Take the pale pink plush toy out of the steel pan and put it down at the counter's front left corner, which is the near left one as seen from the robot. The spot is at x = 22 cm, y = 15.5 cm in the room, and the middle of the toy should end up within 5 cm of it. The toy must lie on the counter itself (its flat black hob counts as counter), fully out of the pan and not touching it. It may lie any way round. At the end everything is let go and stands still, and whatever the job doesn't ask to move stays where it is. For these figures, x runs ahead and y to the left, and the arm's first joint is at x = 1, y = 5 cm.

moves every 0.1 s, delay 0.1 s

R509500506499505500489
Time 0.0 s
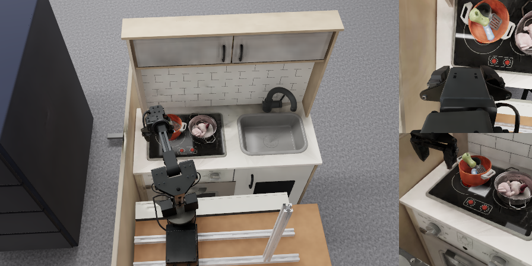C556 R467770426492598516401494484056

R518501510497510499489
R527501516496515499494
R531501519495516499500
R526502514495513499500
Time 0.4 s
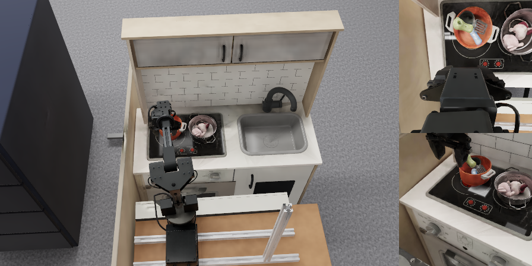C556 R474769431494599516400495497046

R526503514496514500500
R528503516495515500500
R525502514495513500500
R525505513495513500500
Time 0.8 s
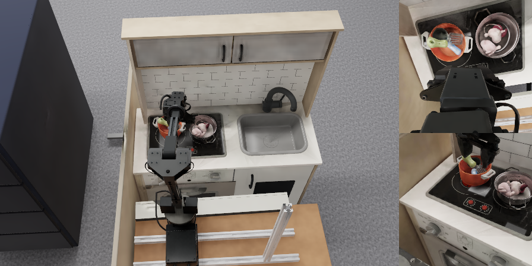C556 R485770438497599513401495516046

R528507516495516500500
R525508513495514499500
R520512510495512499500
R516515508496510500500
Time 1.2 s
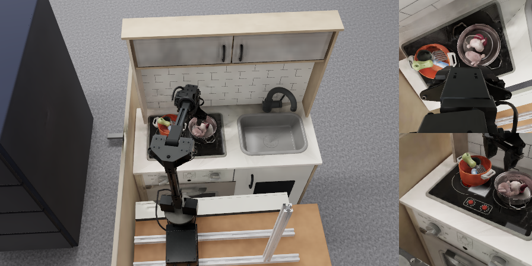C556 R494772444499600509406495535046

R514515507496509500500
R513512505497508499500
R509509504497505499500
R507509503498505499500
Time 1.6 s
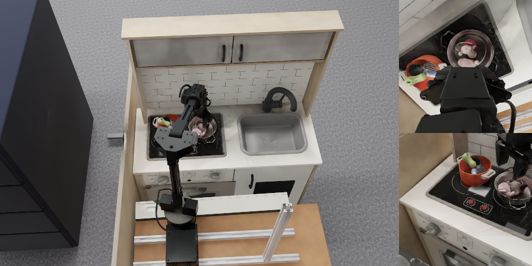C556 R499776446498600504411497545046

R504509502499505499500
R502509501499504499500
R503510500498504499500
R503510500498504499500
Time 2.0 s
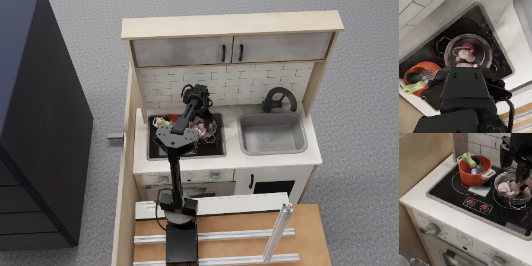C556 R500779447499600503414497551046

R502509500498504499500
R502506499
R501504499
R501502499
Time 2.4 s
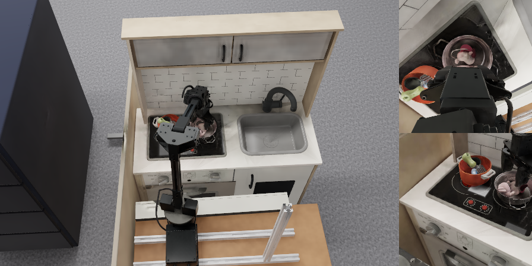C556 R500781447499600502416498554046

R501502500
R501502500
R501502499
hold
hold
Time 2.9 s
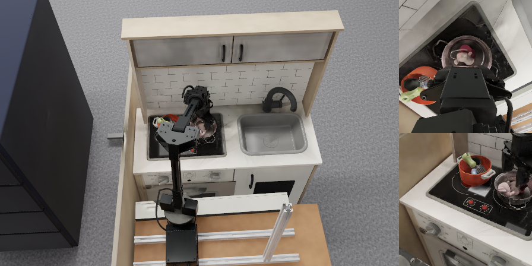C556 R501781447500600501416499555046

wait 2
R500503500
R500506500
R500507499
R499507498
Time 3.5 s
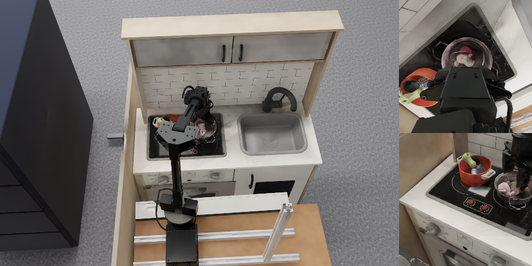C556 R501782448500600502416499555046

R499508499
R499507499
R499507498
R499508499
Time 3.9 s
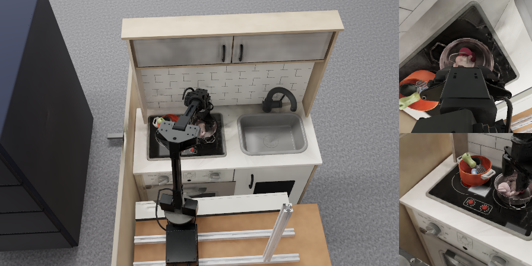C556 R501785448500600502416499555046

R499507498
R499508498
R500508499
R499507499
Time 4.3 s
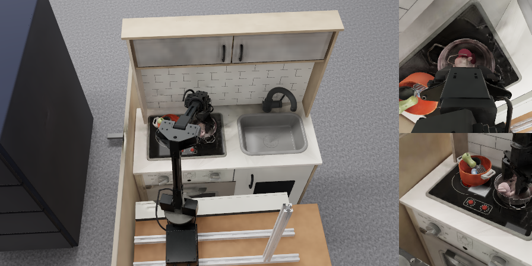C556 R501788448500600502417499555046

R499507498
R499507499
R499507499
R499505499
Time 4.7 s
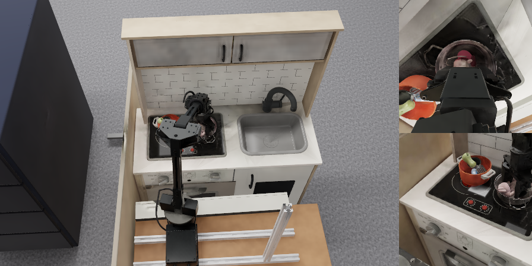C556 R501790448500600502417499555046

R499502499
R499500499
hold
R499500499500500500460
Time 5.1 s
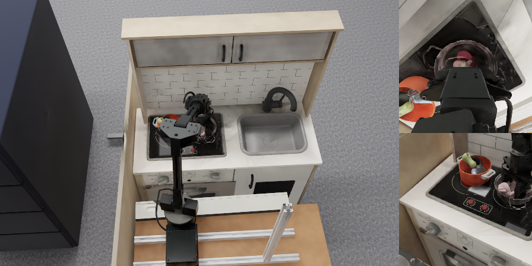C556 R501791448500600502417499555046

R500500499500500500460
R500500499500500500468
R500500499500500500474
R500500500500500500474
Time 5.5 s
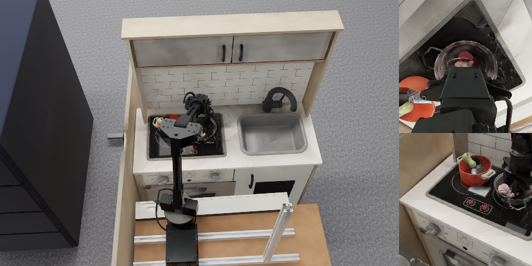C556 R501791447500600502417499556026

R500500500500500500474
R501496504
R504492507
R503483505
R502476504
R501470502
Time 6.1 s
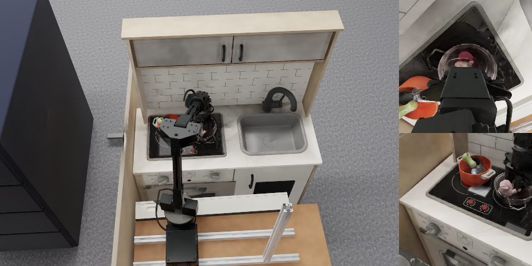C556 R501788449500600502417499555026

R500465501
R494469496
R487474492
R490485493
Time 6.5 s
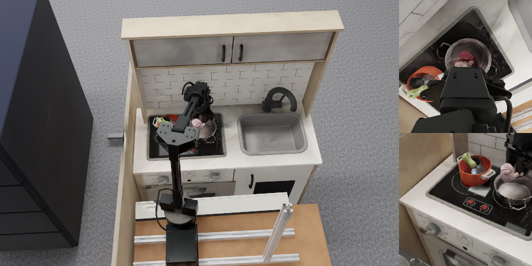C556 R501776448500600502417499556026

R495493497
R499498499
hold
hold
R499499498
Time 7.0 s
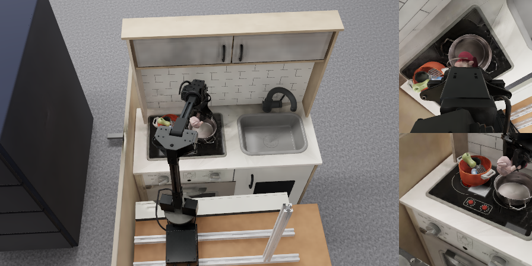C556 R499773448500600504417498556026

hold
hold
hold
R488500492
R476499484
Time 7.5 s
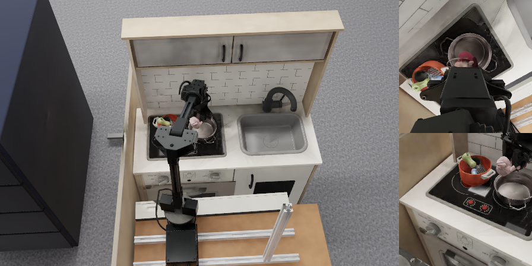C556 R498773447500600503417499556026

R468499479
R468499480
R469499480
R480500488
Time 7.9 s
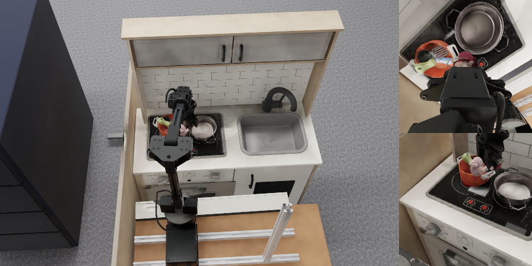C556 R486773438500600500418500557026

R480500489
R474501485
R468500481
R479500488
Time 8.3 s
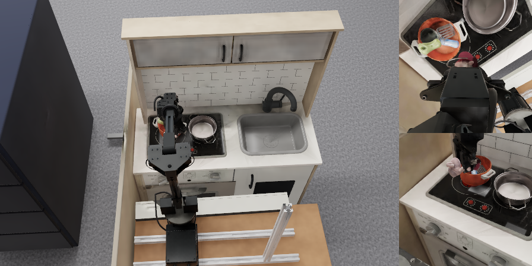C556 R475773431500600499418500557026

R480503489
R475507485
R469508481
R480505488
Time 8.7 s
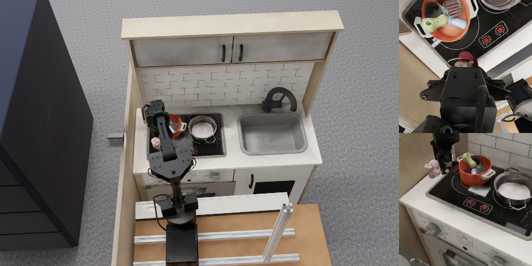C556 R467775426500600500418500557026

R484514491
R484522492
R485523489
R492514494
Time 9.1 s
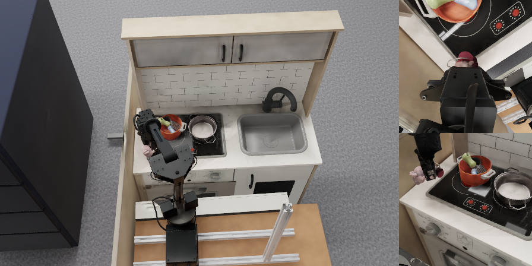C556 R459781422500600501417499556026

R497513499
R498516501
R499517500
R500514500
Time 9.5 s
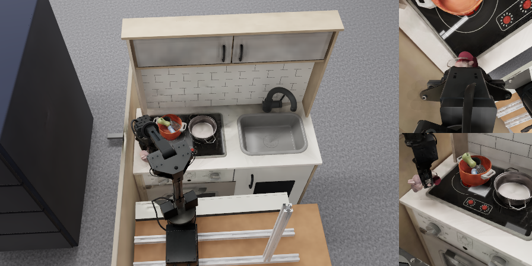C556 R458785421500600502417499556026

R500511501
R500510500
R500510500
R500510500
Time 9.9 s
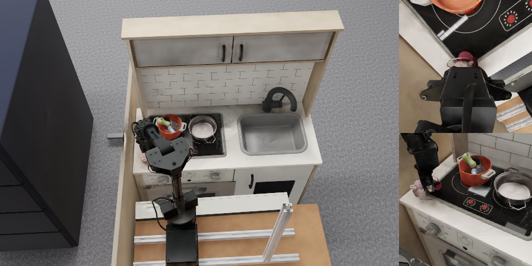C556 R458789421500600501417499556026

R500510500
R499507500
R500504500
R500502501
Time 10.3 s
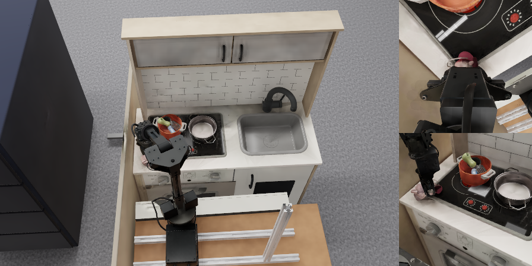C556 R458791421500600501417499556026

R500502501
R500502501
R499502501
hold
hold
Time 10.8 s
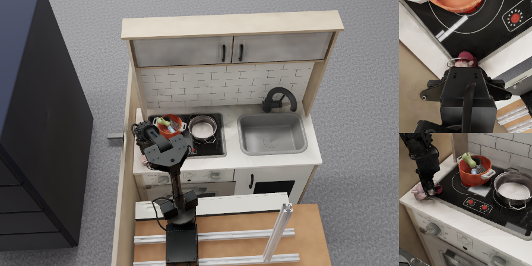C556 R458791421500600501417499556026

hold
hold
R500500500500500500531
R500500500500500501531
R500500500500500501524
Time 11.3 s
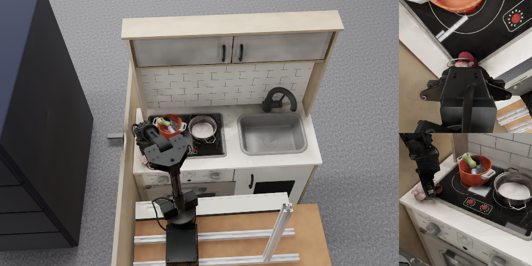C556 R458792422500600502417499556041

R500500500500500500506
hold
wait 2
R500489501
R500478501
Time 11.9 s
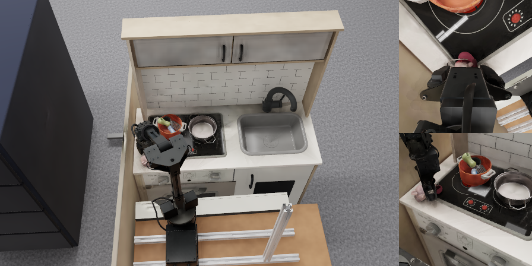C556 R458792421500600501417499556055

R500462502
R499448505
R499464505
R500487502
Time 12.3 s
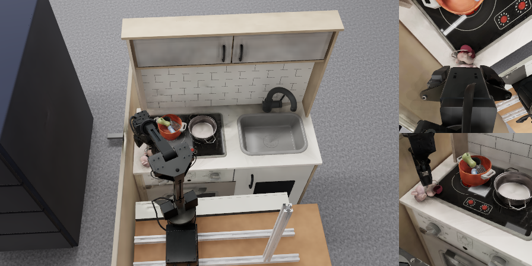C556 R458778422500600501417499555055

R501498500
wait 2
R501498499
R501498500
hold
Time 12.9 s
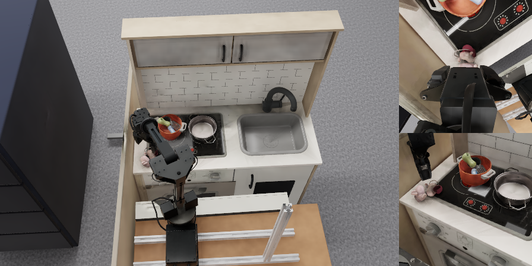C556 R458776422499600502417498555055

hold
hold
hold
hold
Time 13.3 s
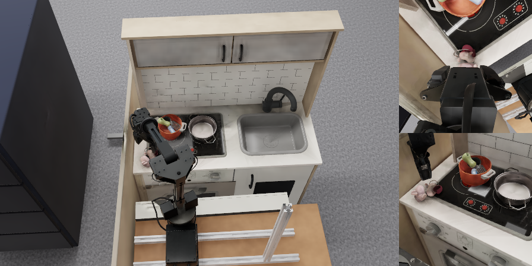C556 R458776422499600502417499555055

hold
hold
hold
hold
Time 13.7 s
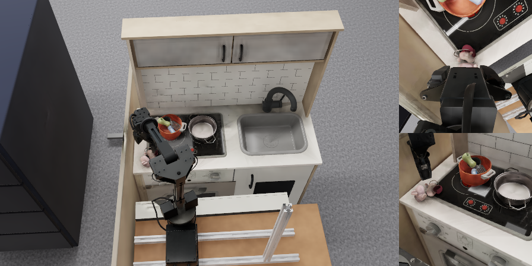C556 R458776422499600502417499555055

hold
hold
hold
hold
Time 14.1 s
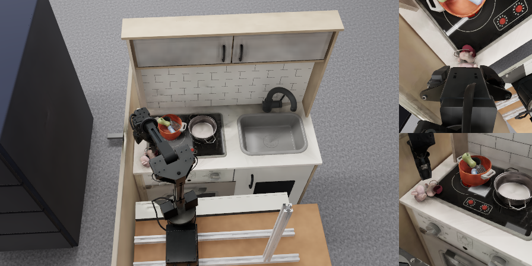C556 R458776422499600502417499555055

done
